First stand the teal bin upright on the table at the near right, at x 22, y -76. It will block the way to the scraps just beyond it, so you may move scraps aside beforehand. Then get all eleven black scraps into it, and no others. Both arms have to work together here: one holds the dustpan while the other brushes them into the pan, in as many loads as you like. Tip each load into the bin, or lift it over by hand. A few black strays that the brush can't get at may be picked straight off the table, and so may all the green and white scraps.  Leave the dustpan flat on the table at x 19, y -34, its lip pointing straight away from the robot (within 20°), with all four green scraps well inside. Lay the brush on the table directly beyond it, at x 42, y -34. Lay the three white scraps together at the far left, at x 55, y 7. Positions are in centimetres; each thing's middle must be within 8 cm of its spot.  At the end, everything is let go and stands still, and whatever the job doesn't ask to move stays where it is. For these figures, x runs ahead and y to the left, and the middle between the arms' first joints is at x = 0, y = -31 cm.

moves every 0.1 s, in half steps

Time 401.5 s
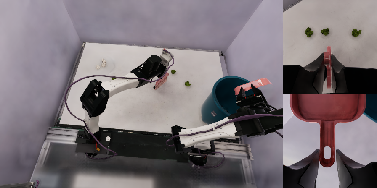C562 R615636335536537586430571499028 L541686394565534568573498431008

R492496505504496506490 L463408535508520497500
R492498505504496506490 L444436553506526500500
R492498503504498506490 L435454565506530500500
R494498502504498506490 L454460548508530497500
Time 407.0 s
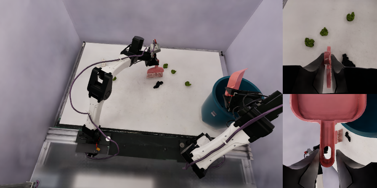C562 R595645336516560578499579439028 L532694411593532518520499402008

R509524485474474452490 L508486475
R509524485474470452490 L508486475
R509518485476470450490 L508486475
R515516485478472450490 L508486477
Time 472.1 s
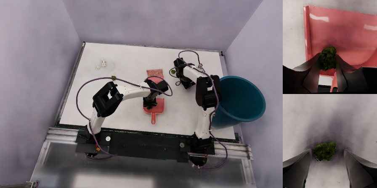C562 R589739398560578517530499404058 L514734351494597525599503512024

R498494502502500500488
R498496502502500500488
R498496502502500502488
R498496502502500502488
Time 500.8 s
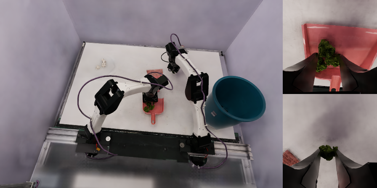C562 R561731420534589531578493438025 L515731357495597525599503510039

R441426435493454509500 L508436505
R436448431491450509500 L502436500
R449470438489456507500 L500450498
R441468437491452509500 L486456499
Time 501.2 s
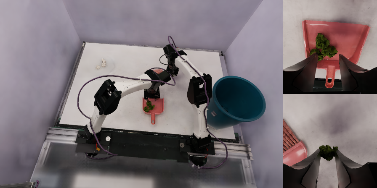C562 R555729410527592529587489453025 L517723359496597526599501510039

R435460441495448510500 L468466499500500506500
R446458448497456510500 L466472499
R442452449497454512500 L446468500504502504500
R440454453499454512500 L424472506506502506500
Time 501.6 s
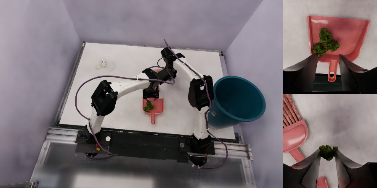C562 R549728401521594528594488469025 L514718357496597526600501510039

R446462446497456512500 L413478511509502507500
R443464442495456510500 L412472523512500505500
R443462444495456512500 L414472529516502503500
R444462446495456512500 L410474527516504505500
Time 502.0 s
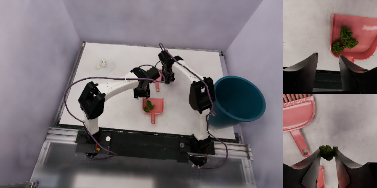C562 R543728393515596525598488485025 L500713357495596529599502511039

R454464454497462510500 L430482526514504505500
R454464454497462510500 L432480528516504505500
R454466448495462510500 L428482528516504505500
R451468440493458511500 L414482527517504507500
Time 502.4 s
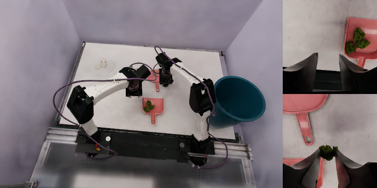C562 R538728386511597523599489499025 L489709358495594534599501511039

R456466447495464510500 L428480528515502507500
R455468445493462511500 L430476528515502507500
R457470441493462511500 L428480526515504507500
R457472433491460511500 L412484523513504509500
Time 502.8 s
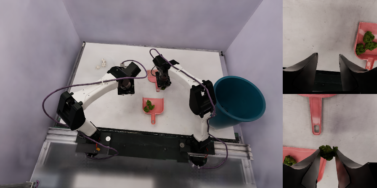C562 R533728380506598520599491513025 L478705360495592539599500511039

R461472439491464511500 L426486522513504507500
R461478445493468511500 L428478526515504507500
R464486447495470510500 L426480526513506507500
R463496441493472509500 L414482527513504509500
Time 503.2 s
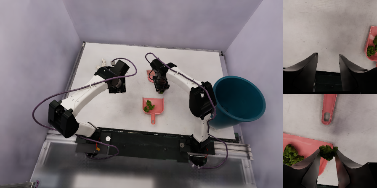C562 R530730372504599516597492524025 L466701362494589545599500512039

R464490453497474510500 L430484524511504507500
R463494467501480512500 L435482521510506505500
R466502475503484514500 L434482521510508505500
R468510474503486514500 L419482521510508505500
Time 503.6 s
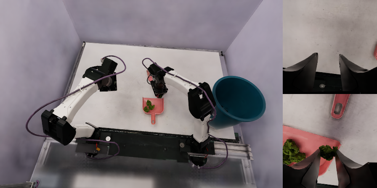C562 R528734367504599513595492529025 L454697363492586550599501514039

R468504478503488512500 L437486519508508505500
R469498484505488514500 L441482521510510503500
R469496488505490514500 L440482523508512503500
R471502486505492514500 L426480526510510503500
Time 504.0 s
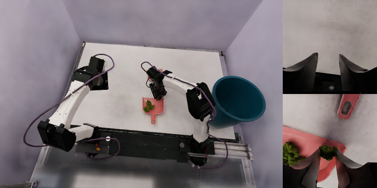C562 R527738364503599513595493531025 L442693364491584554599501514039

R473496486503492512500 L438482523508508503500
R468490482503492512500 L452482524510512503500
R468486480503494512500 L462486525508514501500
R470486476503494512500 L460486525508512501500
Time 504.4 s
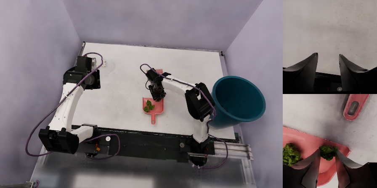C562 R526740363502599514594493533025 L433690364490582556599502514039

R474486476503496512500 L460484527508508501500
R474484470501496510500 L474486526508510501500
R473486466499496510500 L484488527508510501500
R473486464499496508500 L488488529510510501500
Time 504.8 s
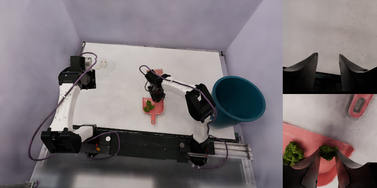C562 R524740362501599516594493533025 L428690364490582557599503513039

R475486464499496508500 L490490529510508499500
R475486464499496508500 L494496529510506499500
R477486464497496508500 L496504526508504499500
R479486468497496508500 L498508526506504500500
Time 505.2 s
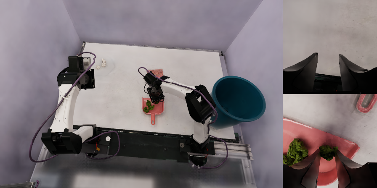C562 R523740359501599516594493533025 L427689365491580559599503512039

R482486471497496508500 L498510524
R484486475497496508500 L498508524
R486486477497496508500 L498506524
R486486477497496508500 L498504522
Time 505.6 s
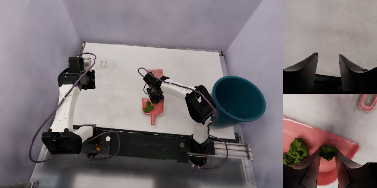C562 R522740359501599516594494533025 L427690365491580559599503512039

R486486477497496508500 L498502522
R486486477497496508500 L498502522
R486486477497496508500 L498502522
R486486477496496506500 L498502522
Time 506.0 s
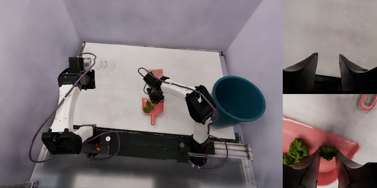C562 R522740359501599517594494533025 L427690366491580559599503511039

R486486477496496506500 L498500522
R486486477496496506500 L499502518
R486486477496496506500 L499504514
R486486479496496506500 L501506510
